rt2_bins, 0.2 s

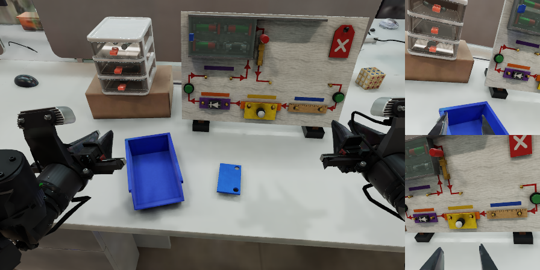R 312 -198 206, 98 20 -7, 19 -98 -9, 30. L 291 225 180, 99 -15 -9, -12 -96 25, 29. Camera -30 33 483, 74 3 -67, 5 -100 1

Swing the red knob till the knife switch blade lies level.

0 147 141 135 138 136 121 169 140 121 132 112 134 131 173
